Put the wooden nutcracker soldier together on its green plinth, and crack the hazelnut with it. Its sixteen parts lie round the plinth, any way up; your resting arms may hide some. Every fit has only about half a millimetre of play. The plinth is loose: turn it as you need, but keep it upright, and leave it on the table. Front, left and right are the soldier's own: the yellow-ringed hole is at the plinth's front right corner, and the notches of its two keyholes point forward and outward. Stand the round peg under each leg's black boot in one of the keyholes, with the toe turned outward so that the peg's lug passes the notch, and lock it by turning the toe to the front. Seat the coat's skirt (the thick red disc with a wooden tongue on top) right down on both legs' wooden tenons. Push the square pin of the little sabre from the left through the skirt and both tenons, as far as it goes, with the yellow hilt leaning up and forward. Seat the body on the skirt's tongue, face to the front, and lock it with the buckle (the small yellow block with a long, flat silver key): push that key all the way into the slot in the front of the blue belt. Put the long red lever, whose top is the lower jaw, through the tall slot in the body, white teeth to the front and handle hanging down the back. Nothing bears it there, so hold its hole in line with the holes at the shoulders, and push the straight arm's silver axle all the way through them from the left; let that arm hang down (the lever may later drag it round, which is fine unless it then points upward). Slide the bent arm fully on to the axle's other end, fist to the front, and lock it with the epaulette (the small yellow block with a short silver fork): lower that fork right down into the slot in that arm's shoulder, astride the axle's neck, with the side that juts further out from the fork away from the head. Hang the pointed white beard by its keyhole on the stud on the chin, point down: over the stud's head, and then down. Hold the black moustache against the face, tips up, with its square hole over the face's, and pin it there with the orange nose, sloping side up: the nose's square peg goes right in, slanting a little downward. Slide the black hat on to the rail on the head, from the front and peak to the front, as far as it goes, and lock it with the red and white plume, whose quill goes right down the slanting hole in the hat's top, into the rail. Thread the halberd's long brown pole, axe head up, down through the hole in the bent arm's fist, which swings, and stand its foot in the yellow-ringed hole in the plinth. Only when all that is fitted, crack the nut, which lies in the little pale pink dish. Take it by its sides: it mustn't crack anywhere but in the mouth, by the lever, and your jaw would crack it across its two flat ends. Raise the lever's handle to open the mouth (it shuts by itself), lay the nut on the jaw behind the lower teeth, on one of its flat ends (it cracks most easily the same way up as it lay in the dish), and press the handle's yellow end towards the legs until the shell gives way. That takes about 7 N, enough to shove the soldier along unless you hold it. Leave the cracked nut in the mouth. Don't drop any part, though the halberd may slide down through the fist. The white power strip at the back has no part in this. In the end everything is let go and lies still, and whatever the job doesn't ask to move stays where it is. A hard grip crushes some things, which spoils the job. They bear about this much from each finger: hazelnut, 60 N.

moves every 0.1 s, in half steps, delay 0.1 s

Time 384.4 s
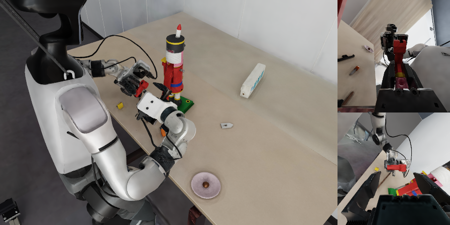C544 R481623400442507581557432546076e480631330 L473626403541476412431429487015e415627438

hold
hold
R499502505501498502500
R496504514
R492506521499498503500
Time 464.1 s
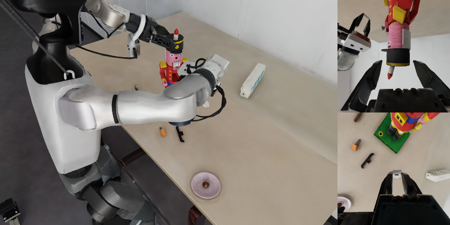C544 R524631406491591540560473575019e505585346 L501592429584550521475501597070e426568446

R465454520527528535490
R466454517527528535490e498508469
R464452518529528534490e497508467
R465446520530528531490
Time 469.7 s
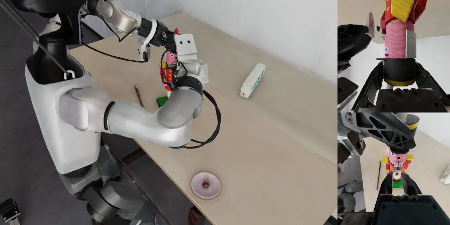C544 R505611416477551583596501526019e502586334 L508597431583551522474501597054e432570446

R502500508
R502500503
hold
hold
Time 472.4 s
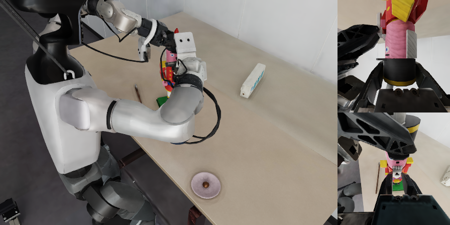C544 R505611420477551583597502525019e503587337 L508597431583551521474502597054e432570446

hold
hold
hold
hold
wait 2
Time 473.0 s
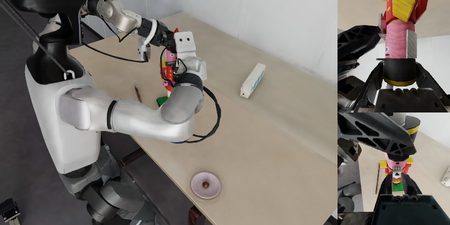C544 R505611420477551583597502525019e504587337 L508597431583551522474501597054e432570446

hold
R501500502503500501490
R501502502504498500490
R501504502
R501506502
R501508502
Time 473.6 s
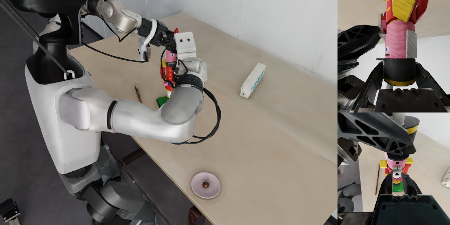C544 R505611420477549584597502526019e504587337 L508597431583551522474501596054e432570446

R500510500
R502508499
R500500500
hold
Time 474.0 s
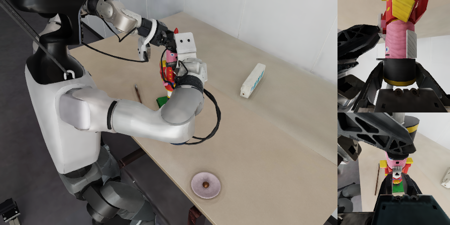C544 R505611420477549584597501526019e504588337 L507597431583551522473501596054e432570446

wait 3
R502502499
R501502497
R501500497
R501500495
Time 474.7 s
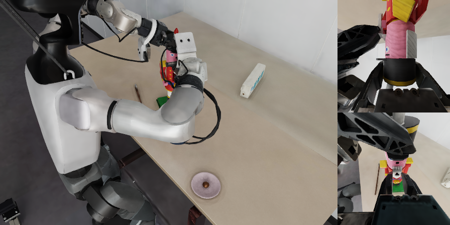C544 R505611420477549584597501526019e504587337 L508597431583551522474501596054e432570446

R501500495
hold
hold
hold
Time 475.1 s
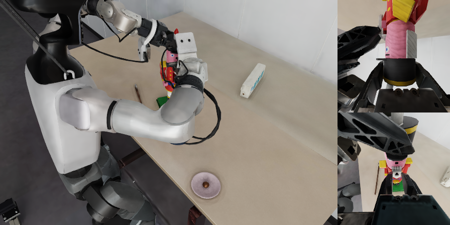C544 R506611420477549584597501526019e503587337 L508597431583551521474502597054e432570446

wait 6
R498500501
hold
R498504501
R498504501
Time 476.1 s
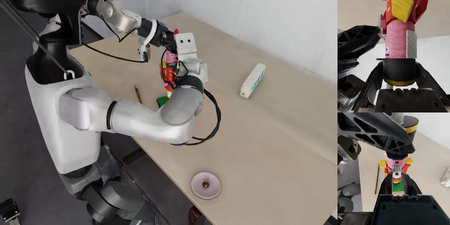C544 R506611420477549584597501526019e503587337 L508597431583551521474502597054e432570446

R498506501
R501506502
R501508502
R501508502
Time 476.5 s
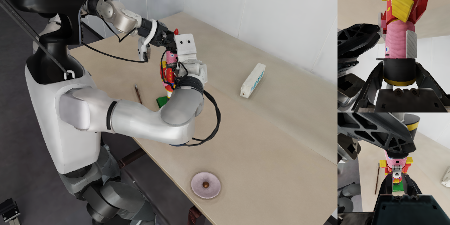C544 R505612420477549584597501526019e503588337 L508597431583551521474502597054e432570446

R498506501
R498506501
R500504500
R500504500
R500504500
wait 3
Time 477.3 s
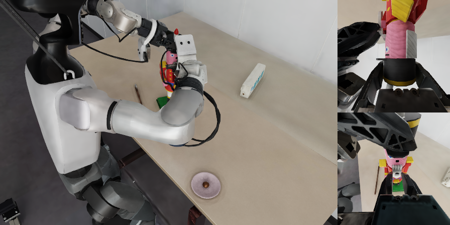C544 R505613420477549584597501526019e503588337 L508597431583551521474502597054e432570446

hold
hold
R500500500501500502515 L500498500500500500515
R500500500501500502515 L500498500500500500515
R500500500500500500510 L500500500500500500511
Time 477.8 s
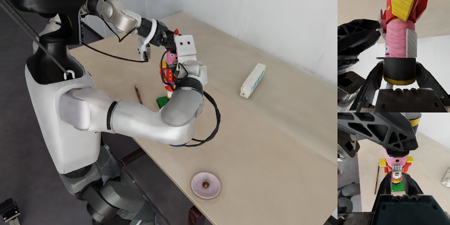C544 R505613420477549584597501526031e503588337 L508596431584551521474502597066e432570446

L498506501
L498506501
L498506501
L499506498
R501498497 L495500499
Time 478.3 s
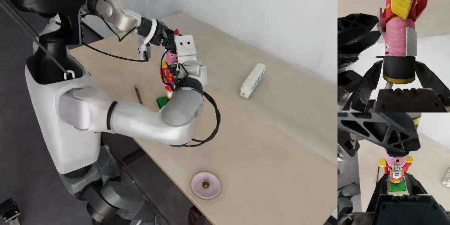C544 R505613420477549584597501526032e503588336 L508596431583551521474502597068e432570446

R501496495 L489496497
R504488484 L475488494
R506484475 L467480487
R502486480 L474484487
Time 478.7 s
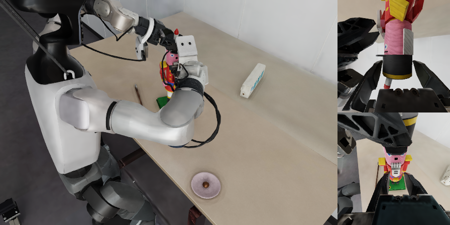C544 R507613418478550584597501525032e503588335 L505595431584550522474502596068e430570446

R498486489 L476490486
R496488493 L476490491
R498488492 L476488491
R499490494 L481490490
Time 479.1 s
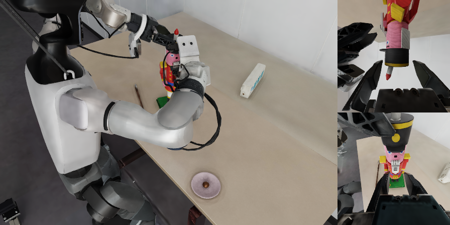C544 R507611415478550584597501525032e502586333 L501592429584550522474502596068e426569446

R500490496 L483494491
R499492498 L484494493
R499494498 L485496495
R497494499 L485494495
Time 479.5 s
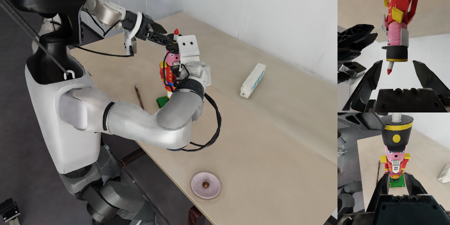C544 R507611415478550584597501525032e502586332 L498590428584550522474502597068e424568446

R497494499 L488496495
R498494501 L493498495
R500496500 L496502498
L497504499
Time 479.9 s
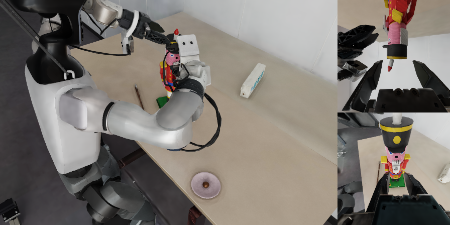C544 R507610415477550584597501526032e502586332 L496589428584550522474502597068e423567446

hold
hold
hold
R501512490497500499500 L496512498496502505500
R501524481492502498500 L494520497492504507500
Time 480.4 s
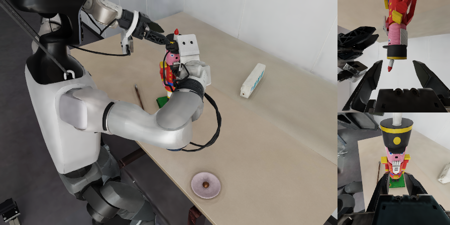C544 R507610414477549584597501525032e501586331 L496590428583551521474502597068e422568446

R503544466483502494500 L488538491485508511500
R503562454476504491500 L483550487479512515500
R504564456474504492500 L483546487480510514500
R502566455474502492500 L480546486479510512460
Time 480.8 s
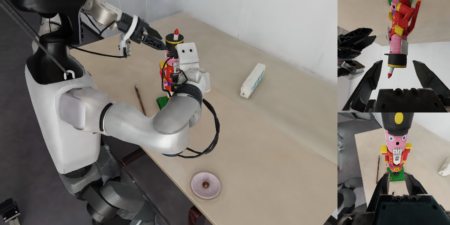C544 R507617408481558579597501523032e500586328 L494596427581558512478510597068e420570447

R504570451474502492500 L477548481478512513460
R506576443472502491500 L473552481474514515474
R503554461480502493500 L481536483484510512492
R503552461480500493500 L478536483481508511500
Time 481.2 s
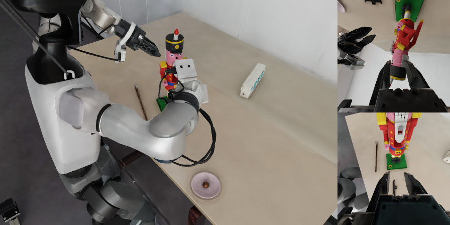C544 R508626401484568572597500522032e499586326 L491603425577563501483520596029e417573448

R505562453475500494500 L475538477478510513500
R508574442471500494500 L469546474472510516500
R504556459478500494500 L477532481481508511500
R503556457478500494500 L473532477478508510500
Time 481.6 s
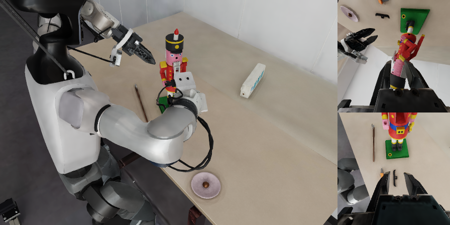C544 R508635394486576563597499522032e498586324 L487609422573567489485531594028e413575448

R503562450476500495500 L465536472472510512500
R505562449475500496500 L465536472472510512500
R504550459479498496500 L458534464467510515500
R504544463482500497500 L450534458461510516500
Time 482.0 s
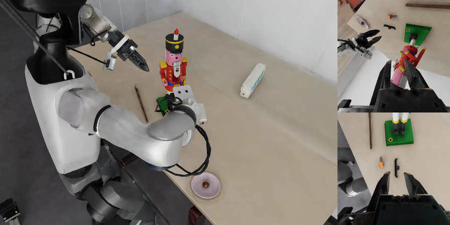C544 R509643387488583554597500523032e497587323 L482614419569569476488544589028e409577448

R501532474487500498500 L462526467470508513500
R502520483493500500500 L463520464470508513500
R501512490 L463516464469506511500
R499512491 L458516464468506512500
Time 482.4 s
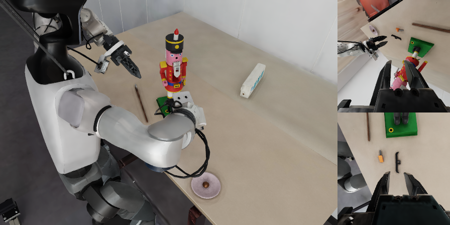C544 R509647384488586550597500523032e497587323 L475618414563567460487560579028e405578447

R500510493 L465512467472506512500
R500510493 L469510471476504510500
R500508493 L473508474477502509500
R500506496 L477506476482502508500
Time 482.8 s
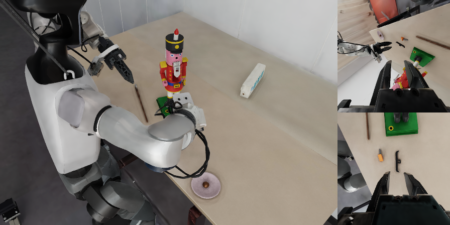C544 R509648383488586549597500523032e497587323 L470619410560563450486569571028e402579446

L480506477483502507500
L484504484485502506500
L484504484485502506500
L483504482485502506500
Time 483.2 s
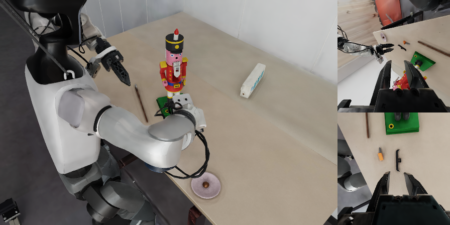C544 R509648383488586549597501523032e497588323 L468620408558561446486573567028e400579445

L485504486485500506500
L487504486490500506500
L491504489493502504500
L492504491494500506500
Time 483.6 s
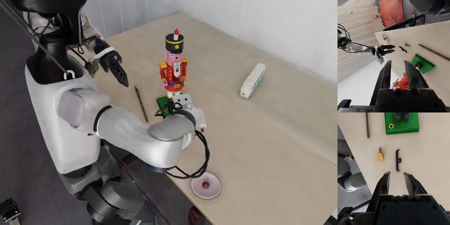C544 R509648383488586549597501523032e497588323 L467620408558559444485575564028e400579445

L493504492496500505500
L493504492494500506500
L494504494
L496502498
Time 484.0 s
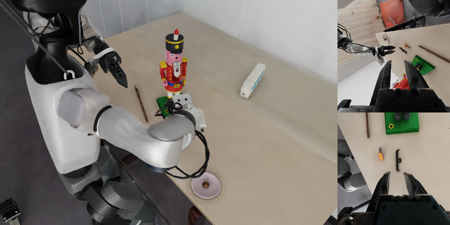C544 R509648383488586549597501523032e497588323 L467620407557559443483576563028e400579445

hold
hold
hold
hold
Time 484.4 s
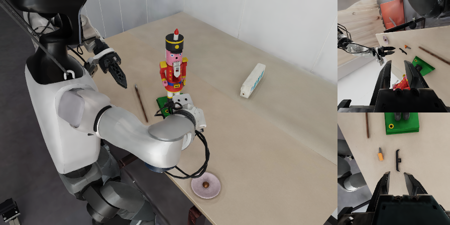C544 R509648383488586549597501523032e497588323 L466620407556559442483577562028e400579445

R500506504
R501512509
R502522515
R503526517501500502500
R503522512
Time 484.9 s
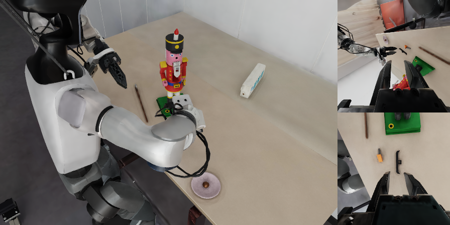C544 R508652386487586549597501524032e499590325 L466620406556559442483577562028e400579445

R503518510
R502516508
R501514509
R502512508
